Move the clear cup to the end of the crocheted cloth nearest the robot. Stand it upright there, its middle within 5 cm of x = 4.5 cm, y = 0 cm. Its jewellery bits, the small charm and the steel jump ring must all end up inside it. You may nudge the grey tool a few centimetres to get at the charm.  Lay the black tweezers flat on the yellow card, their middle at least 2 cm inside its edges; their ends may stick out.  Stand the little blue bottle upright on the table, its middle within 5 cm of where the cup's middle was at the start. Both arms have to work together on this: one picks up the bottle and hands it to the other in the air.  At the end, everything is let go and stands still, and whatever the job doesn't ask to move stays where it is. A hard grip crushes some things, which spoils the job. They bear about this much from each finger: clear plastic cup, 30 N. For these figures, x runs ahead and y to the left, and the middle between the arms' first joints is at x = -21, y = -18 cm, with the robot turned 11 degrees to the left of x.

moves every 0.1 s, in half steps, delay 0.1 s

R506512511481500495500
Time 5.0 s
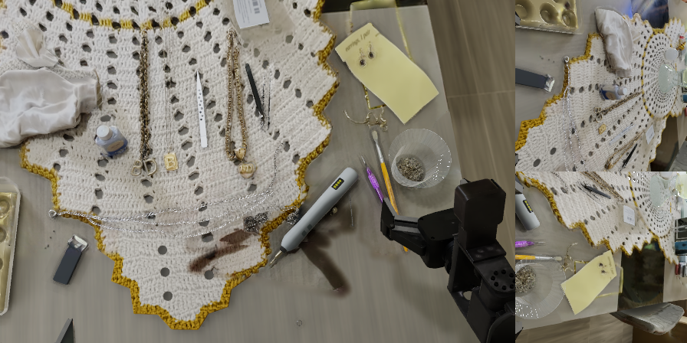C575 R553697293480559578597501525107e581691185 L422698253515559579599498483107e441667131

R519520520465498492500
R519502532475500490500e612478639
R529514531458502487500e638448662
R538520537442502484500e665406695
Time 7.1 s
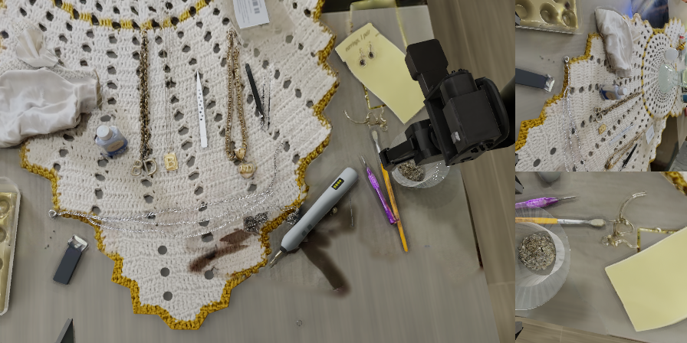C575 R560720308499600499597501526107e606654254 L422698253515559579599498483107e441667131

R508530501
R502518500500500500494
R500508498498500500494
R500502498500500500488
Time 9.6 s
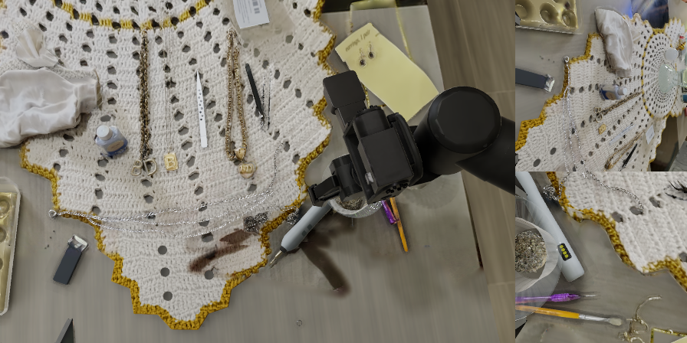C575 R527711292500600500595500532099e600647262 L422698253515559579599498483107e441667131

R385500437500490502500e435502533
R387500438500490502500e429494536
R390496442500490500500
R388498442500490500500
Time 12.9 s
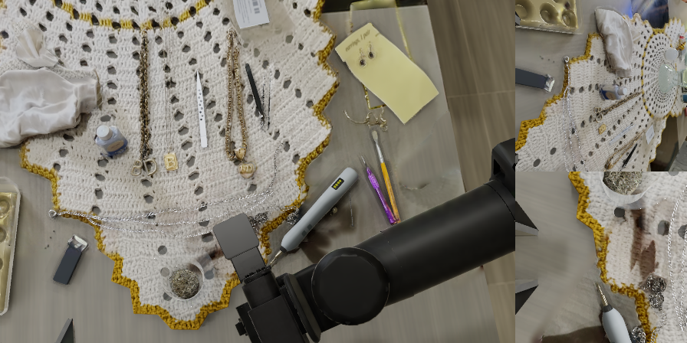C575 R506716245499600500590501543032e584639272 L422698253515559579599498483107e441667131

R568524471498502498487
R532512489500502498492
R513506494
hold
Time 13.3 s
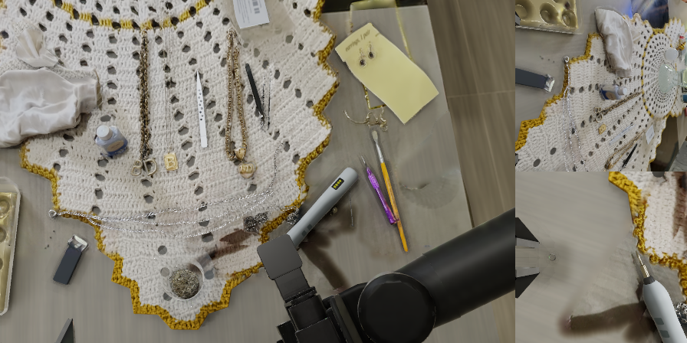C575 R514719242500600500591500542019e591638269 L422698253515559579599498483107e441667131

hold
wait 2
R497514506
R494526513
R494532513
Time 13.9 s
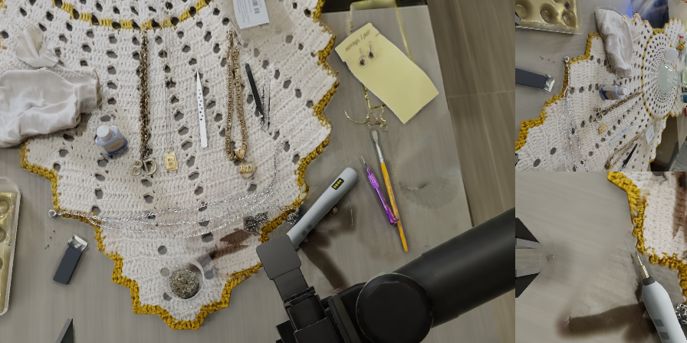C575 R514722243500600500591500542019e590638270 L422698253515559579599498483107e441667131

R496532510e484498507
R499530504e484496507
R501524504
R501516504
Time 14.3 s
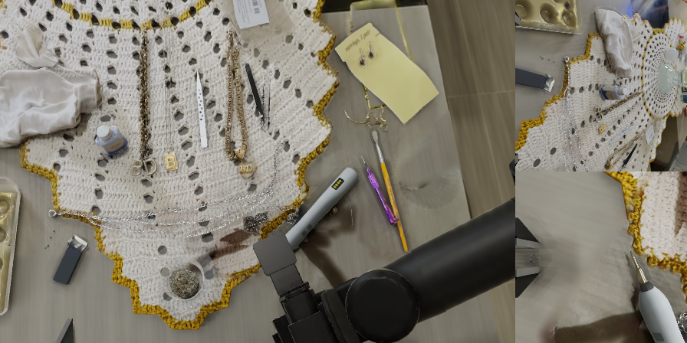C575 R513727244500600500591500542019e588639270 L422698253515559579599498483107e441667131

R500510500
R500508500
R500506500
R500506500
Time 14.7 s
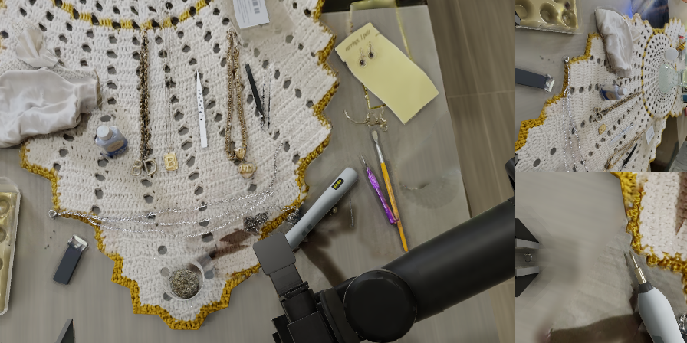C575 R513728244500600500591500542018e587639271 L422698253515559579599498483107e441667131

R500506500e495492503
R500506500e495492503
R504506501
R500500500
R500500500
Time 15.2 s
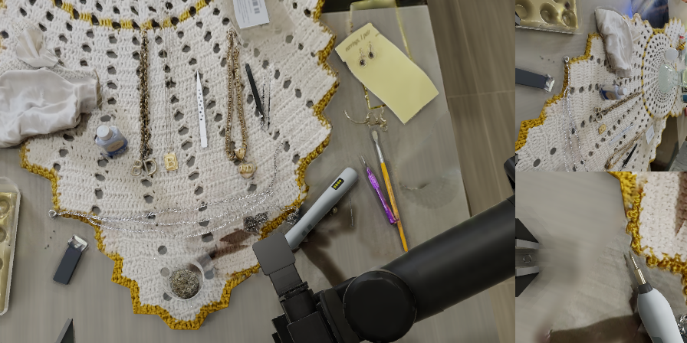C575 R513728244500600500591500543018e587639271 L422698253515559579599498483107e441667131

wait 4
R500502502
R500502502500500500483
R500502502500500500483
R502502500500500500491
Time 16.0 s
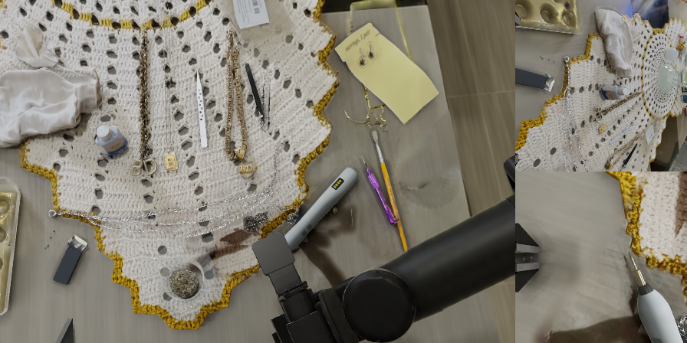C575 R513728244500600500591500542008e587639271 L422698253515559579599498483107e441667131

R502502500500500500494
R502502500500500500494
R502502500500500500494
R502478500
R502452500
R491438507
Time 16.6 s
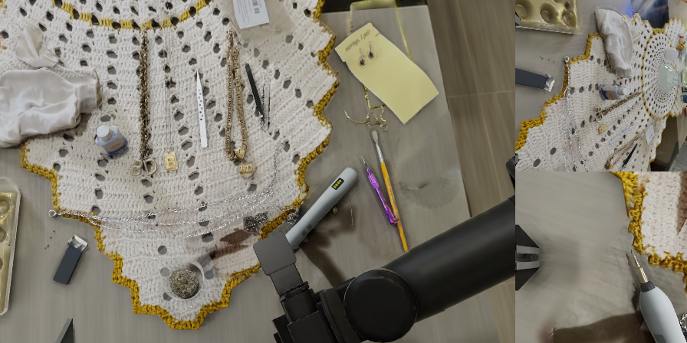C575 R514724244501600499591500542008e588637271 L422698253515559579599498483107e441667131

R482442511
R486464508e490470510
R493484505e491480507
hold
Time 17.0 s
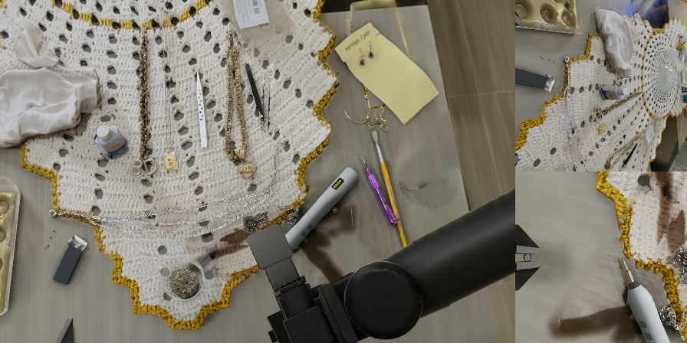C575 R511717245500600500591500542008e587633272 L422698253515559579599498483107e441667131

hold
hold
R476490508
R450480518
R411468535
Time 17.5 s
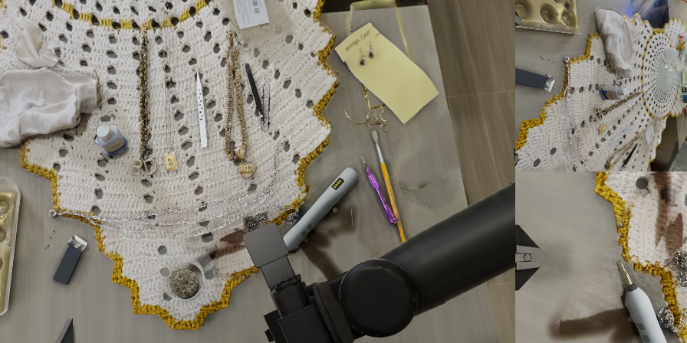C575 R507716246501600499591500542008e582632274 L422698253515559579599498483107e441667131

R389462544
R376466549
R373476551
R382490548
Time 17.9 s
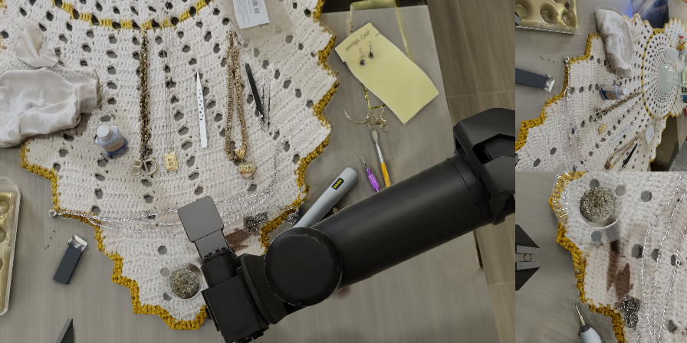C575 R484710255501600499590500543008e564631276 L422698253515559579599498483107e441667131

R391498544e411528488
R426520528e442542486
R456540510
R485548503
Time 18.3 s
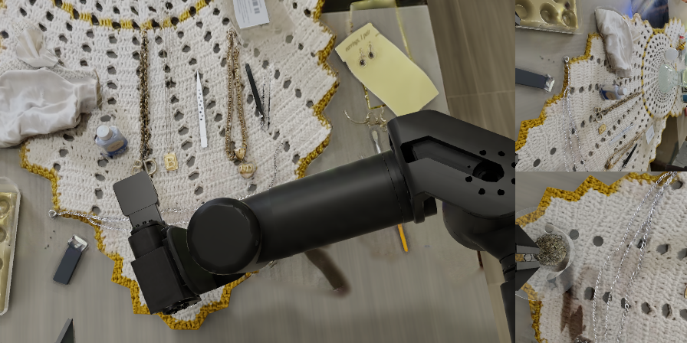C575 R468713261500600500591500542008e551635274 L422698253515559579599498483107e441667131

R498548502
R502530498500500500514
R501512496500500500512e505522495
R498502500500500500509e505518497
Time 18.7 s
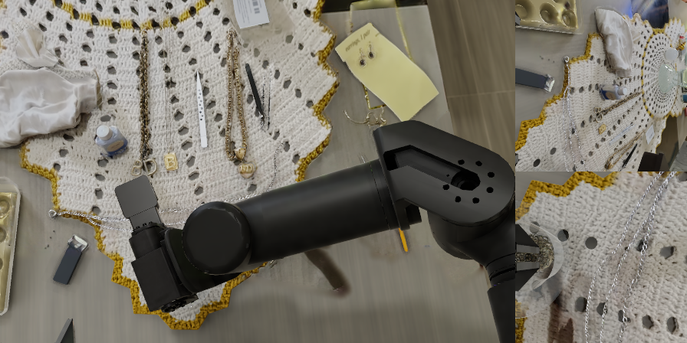C575 R468719261500600500591500542017e549639273 L422698253515559579599498483107e441667131

hold
hold
hold
hold
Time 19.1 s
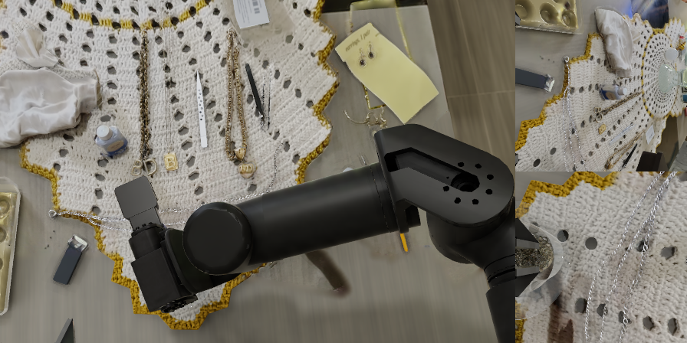C575 R468720261500600500591500542018e550640273 L422698253515559579599498483107e441667131

R500472500
R502448500
R533442518500494502500
R571450535500488502500
R601476548500484500500
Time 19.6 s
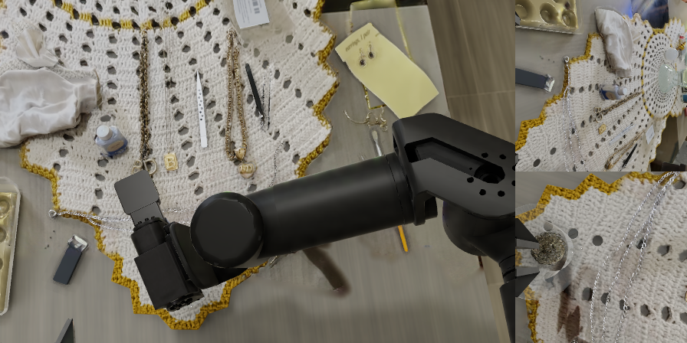C575 R475710264500600499588500547018e557636275 L422698253515559579599498483107e441667131

R607494549502482500500
R613510550502482498500
R615516549500482498500
R615520551500482500500
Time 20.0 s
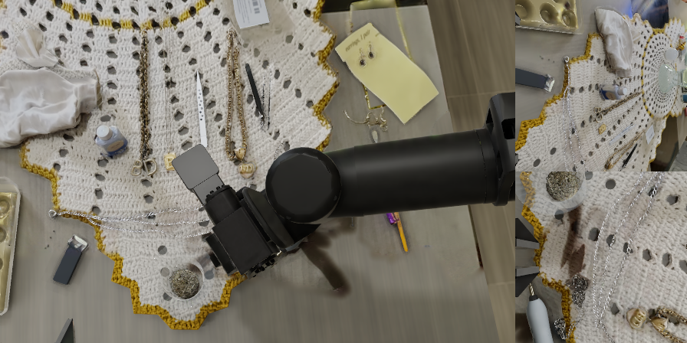C575 R497711273500600499581501559018e575631275 L422698253515559579599498483107e441667131

R615522551500482500500
R615522549500484498500
R613522548500484498500
R604524545500484498500
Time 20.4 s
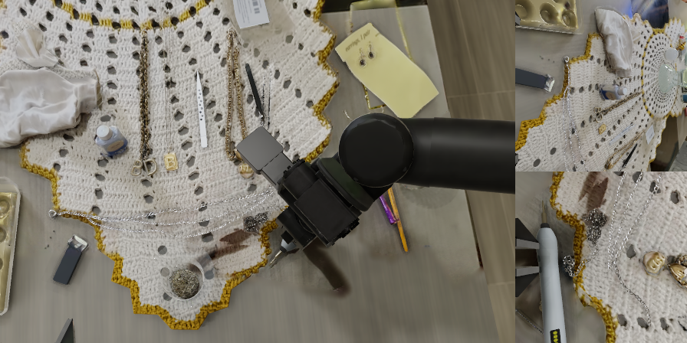C575 R520715283499600499572501570018e590629272 L422698253515559579599498483107e441667131

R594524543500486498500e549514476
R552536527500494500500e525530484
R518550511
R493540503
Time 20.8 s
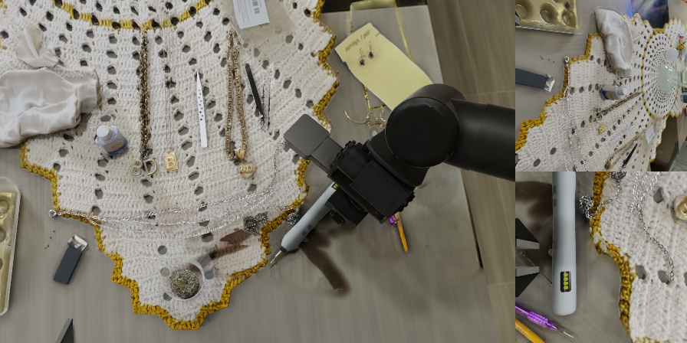C575 R532722289500600500567500574018e596632269 L422698253515559579599498483107e441667131

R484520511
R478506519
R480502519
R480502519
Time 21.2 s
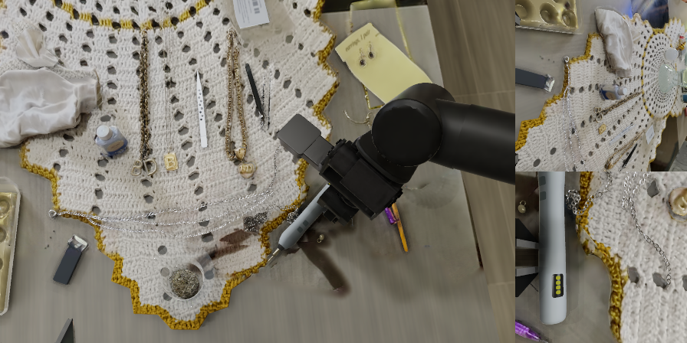C575 R529725291500600499567501574018e592634270 L422698253515559579599498483107e441667131

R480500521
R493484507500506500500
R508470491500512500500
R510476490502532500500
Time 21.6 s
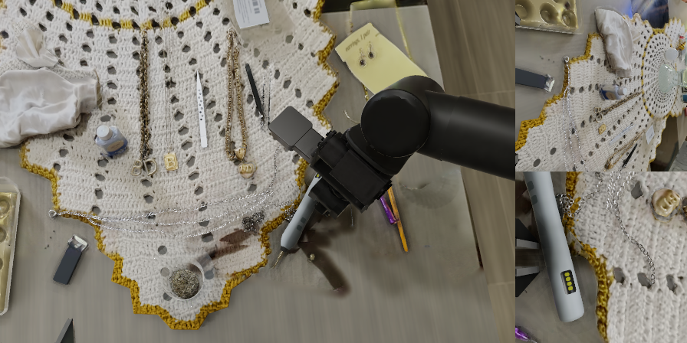C575 R527722292500600499570501571018e591634270 L422698253515559579599498483107e441667131

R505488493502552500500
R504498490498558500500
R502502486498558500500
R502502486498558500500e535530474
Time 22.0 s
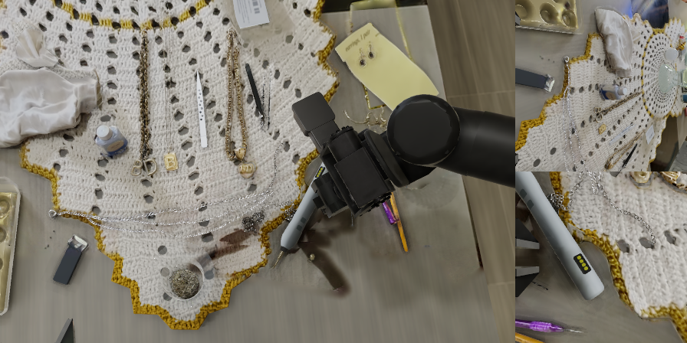C575 R527720292500600500593500538018e598635267 L422698253515559579599498483107e441667131

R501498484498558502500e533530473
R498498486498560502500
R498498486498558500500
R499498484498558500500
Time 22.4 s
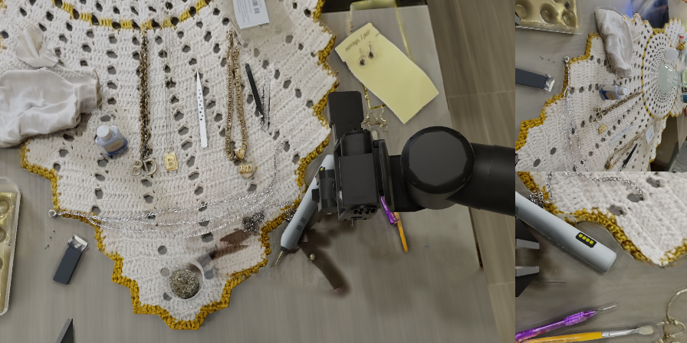C575 R527720290500600500600500495018e604639262 L422698253515559579599498483107e441667131

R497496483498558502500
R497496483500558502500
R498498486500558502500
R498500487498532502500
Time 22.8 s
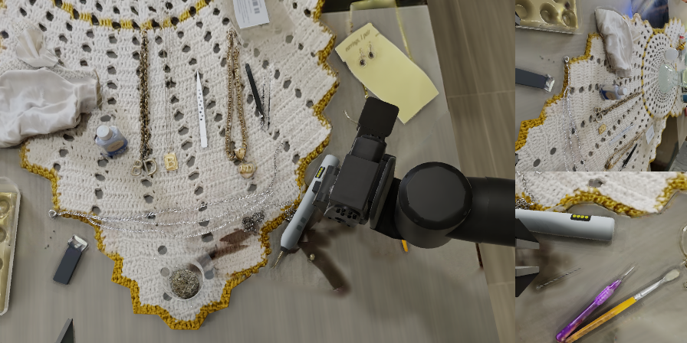C575 R527719288499600501588501453018e605643260 L422698253515559579599498483107e441667131

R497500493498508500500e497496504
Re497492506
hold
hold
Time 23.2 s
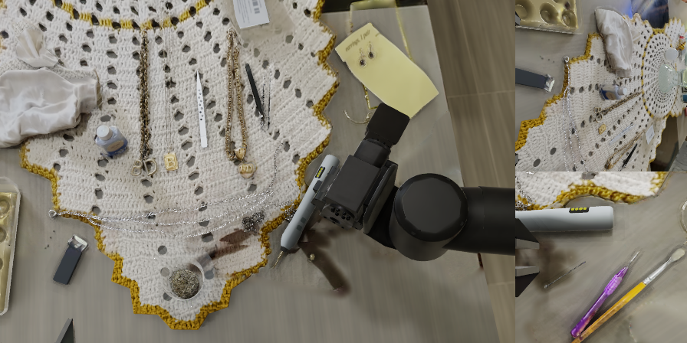C575 R527719287499600500587501450018e605644260 L422698253515559579599498483107e441667131

hold
R490504478
R479504458
R470506440
R467508433
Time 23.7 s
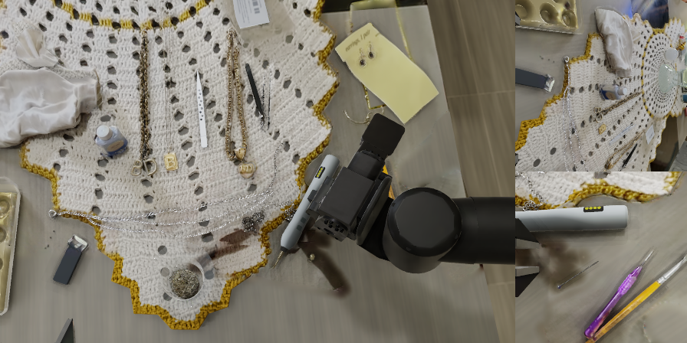C575 R523719281499600500586501450018e603645261 L422698253515559579599498483107e441667131

R468512438e473502516
R473514445e472496520
R487520471
R496530489
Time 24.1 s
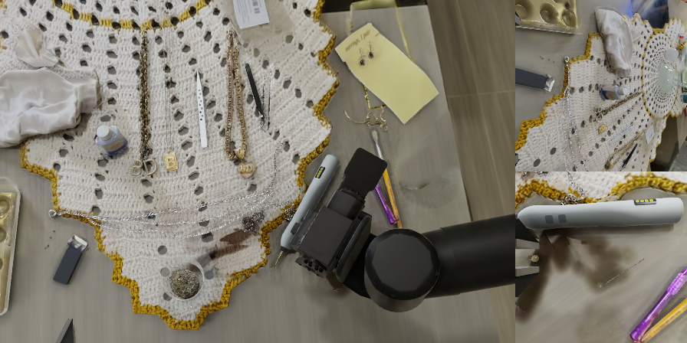C575 R518722271499600500587501450018e598647263 L422698253515559579599498483107e441667131

R502534498
R502534498e491498507
R500524498e490490508
R504510503
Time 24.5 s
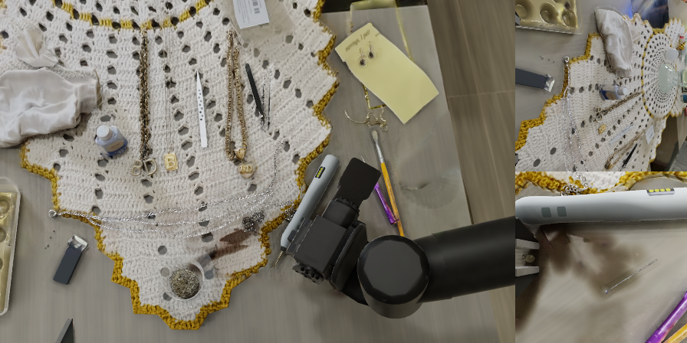C575 R518728270499600499587501450018e597647263 L422698253515559579599498483107e441667131

R501504504
R502504502
R500504500500500500483
R500502500500500500483
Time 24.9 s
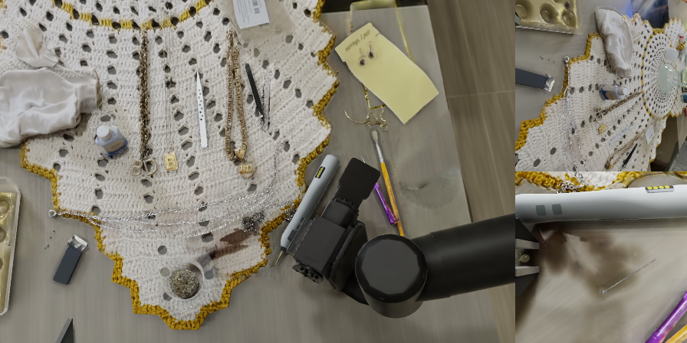C575 R518728271499600500587501450010e596647264 L422698253515559579599498483107e441667131

R500502500500500500491
R500502500500500500494
R500502500500500500494
R500502500500500500494
R500476500
R500450500
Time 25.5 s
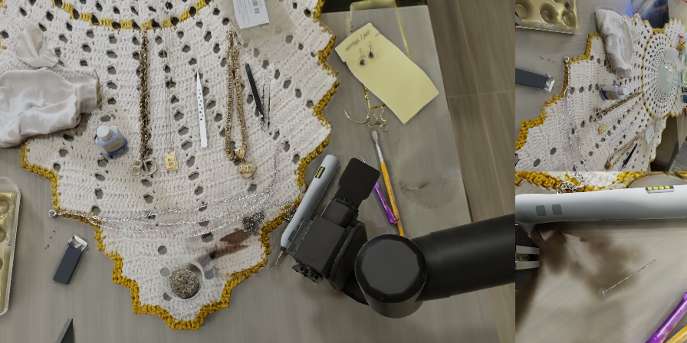C575 R518727270500600499587500450007e596646264 L422698253515559579599498483107e441667131

R491438503
R483442503
R486464502e490478512
R491484503e494484509
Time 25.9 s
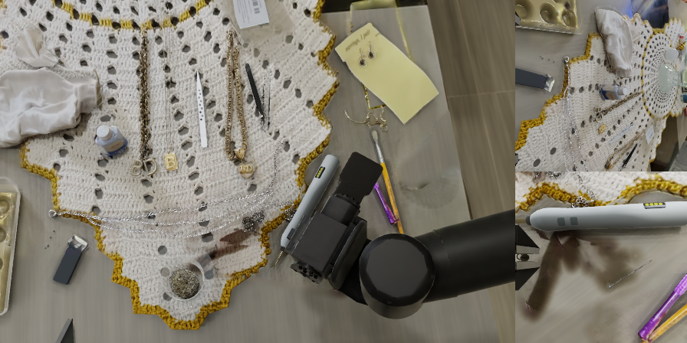C575 R516717270499600499587500450007e596643266 L422698253515559579599498483107e441667131

R500496502
hold
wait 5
R478492496500492500494
R457486492500484500494
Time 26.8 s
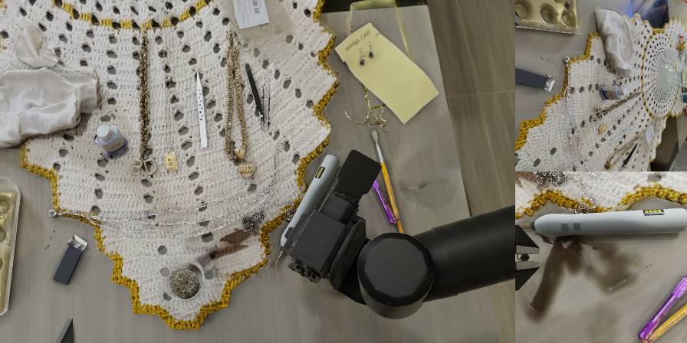C575 R515717270499600500588500452007e593641268 L422698253515559579599498483107e441667131

R423476489500472500494
R401468485500466500494
R387468484502462502494
R387474484502460502494
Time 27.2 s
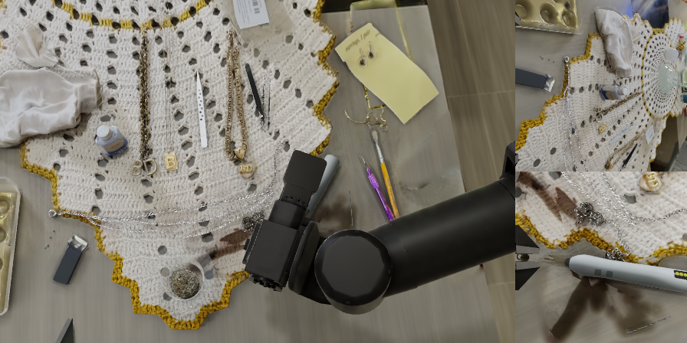C575 R497712266499600499596500473007e578640272 L422698253515559579599498483107e441667131

R385482482502460500494
R383488482502460500494
R399500484500464500494
R415508489500468500494
